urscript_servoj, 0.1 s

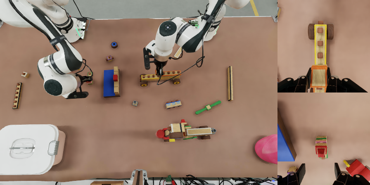R joints -5 25 26 -113 0 106 18, 420 -336 110, -54 -3 -84, 7 -100 -1, 63. L joints -46 13 1 -126 1 140 40, 393 132 133, 1 -1 -100, -100 -6 -1, 32. Camera 830 28 933, -35 -2 -94, 0 100 -2
servoj([-0.0898, 0.4412, 0.4562, -1.9655, -0.0033, 1.8438, 0.3210]) # right
rq_move(75) # right
servoj([-0.8079, 0.2310, 0.0092, -2.2022, 0.0162, 2.4460, 0.7022]) # left
rq_move(165) # left

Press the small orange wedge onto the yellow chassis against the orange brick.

rq_move(73) # right
servoj([-0.8053, 0.2535, 0.0100, -2.2127, 0.0155, 2.4791, 0.7080]) # left
rq_move(255) # left
